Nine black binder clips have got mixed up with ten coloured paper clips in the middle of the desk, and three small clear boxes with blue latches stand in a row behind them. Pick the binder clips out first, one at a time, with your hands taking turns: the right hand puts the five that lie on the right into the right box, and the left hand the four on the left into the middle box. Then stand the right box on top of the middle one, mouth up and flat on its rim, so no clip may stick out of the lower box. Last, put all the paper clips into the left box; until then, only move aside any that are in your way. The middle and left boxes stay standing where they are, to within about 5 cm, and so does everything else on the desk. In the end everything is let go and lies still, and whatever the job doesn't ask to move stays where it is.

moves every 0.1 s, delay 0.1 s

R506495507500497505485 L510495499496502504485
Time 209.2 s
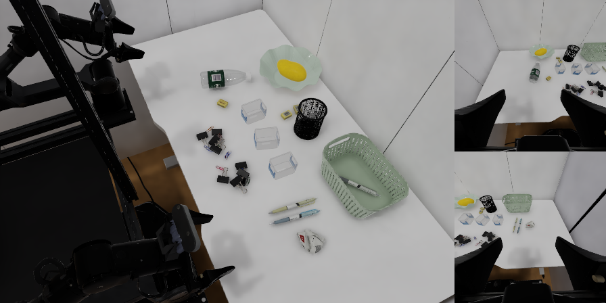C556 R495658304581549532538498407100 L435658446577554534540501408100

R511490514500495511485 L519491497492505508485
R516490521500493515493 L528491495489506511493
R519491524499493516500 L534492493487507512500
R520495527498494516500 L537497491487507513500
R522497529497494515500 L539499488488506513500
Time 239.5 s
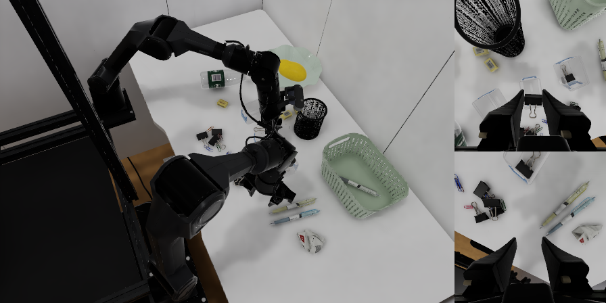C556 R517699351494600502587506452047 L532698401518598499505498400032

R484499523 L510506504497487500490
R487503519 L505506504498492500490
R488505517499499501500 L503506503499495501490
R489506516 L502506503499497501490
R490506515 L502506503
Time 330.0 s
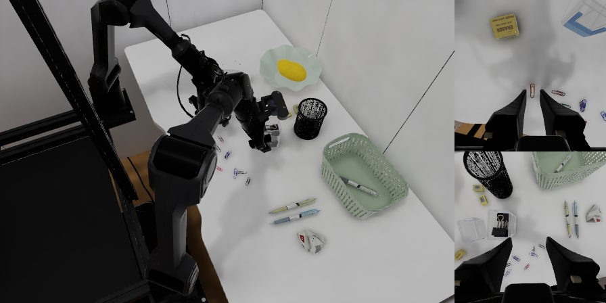C556 R522685380536593505519498402064 L484716415499600500576501435024

R488502469500496502500 L498509501
R485502462500496503500 L498509501
R489503472500497503500 L498508501
R489503472500496503500 L498506501
R488503469500496503500 L498504501
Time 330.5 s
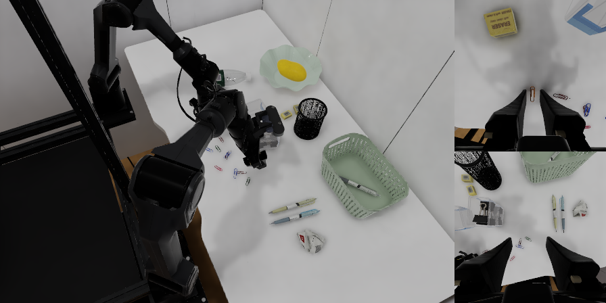C556 R518684368535594506523497403064 L484718415499600500576501435024

R486503462500495503500 L498504501
R489503473500497503500 L498504501
R491505472499495504500 L498504501
R492507467499493504500 L498504501
R491508460499491505500 L498504501
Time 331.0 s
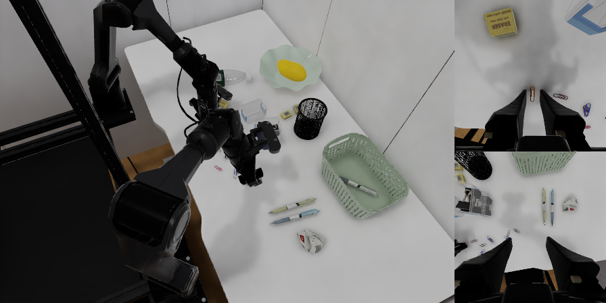C556 R514683352531595507530497405064 L484718415499600500576501435024

R493508471499493504500 L498504501
R496510472499491505500 L498504501
R499512469500489506500 L498504501
R499515463499486507500 L498504501
R501517462499484507500 L498504501501500501483
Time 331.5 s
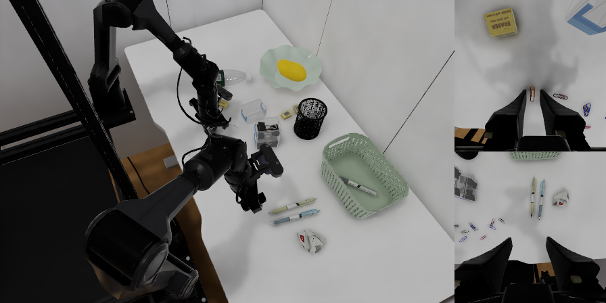C556 R513686336523597508543497410064 L484718415499600500576501435018

R503518466500483507500 L498504501501500501483
R504516471501485506500 L498504501501500501493
R502512483501489504500 L497504501
R502510487502491503500 L497503501
R503509488502493503500 L497503502
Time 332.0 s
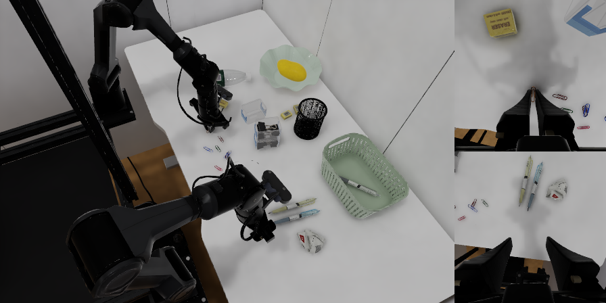C556 R514690325515598510557500418064 L484718415499600500576501436007

R503509488502493503500 L497504502501500501505
R502509491502493503500 L497504502
R502509493501495502500 L497503502
R501509494501496502500 L497504502
R501509494501496503500 L497504501
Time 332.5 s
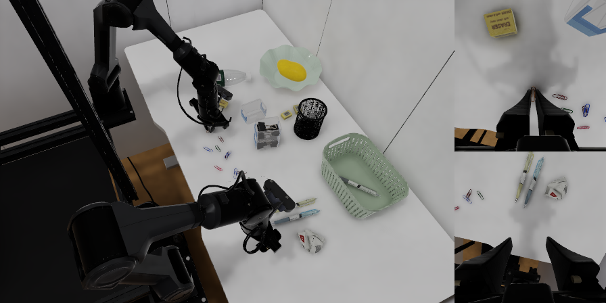C556 R516691321512598512563502423064 L484718415499600500577501436007

R501510494501496503500 L497504502
R501510494501497503500 L497503502
R500509496501498503500 L497503502
R499508499501499503500 L497504501
R498507501 L497504501
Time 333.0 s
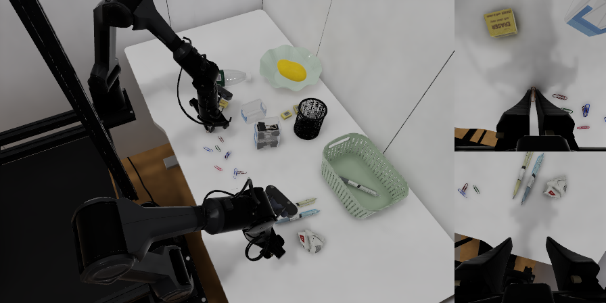C556 R516692318510599513567503426064 L484718415499600500577501436007

R498507502 L497504502
R498507501 L497504502
R498506501 L497503501
R499505501 L497504501
R500503501 L497504502
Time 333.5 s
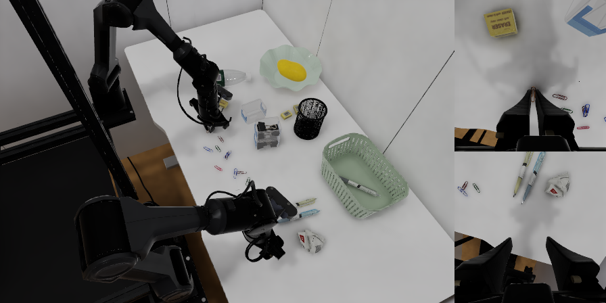C556 R516693318508599513567505426064 L484718415499600500577501436007

L497504502
L497503501
L497503501
L497504502
L497487502
L497469501
L506457505501505501500
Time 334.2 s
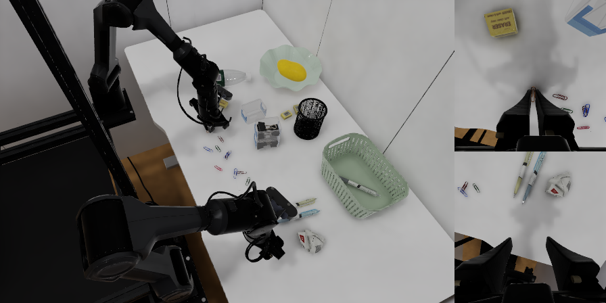C556 R516694319508599514566505425064 L483714415497600501577503436007

L519449507500509499500
L531460510500514497500
L537472513500517497500
L529483511500515498500
L529491511501516499500
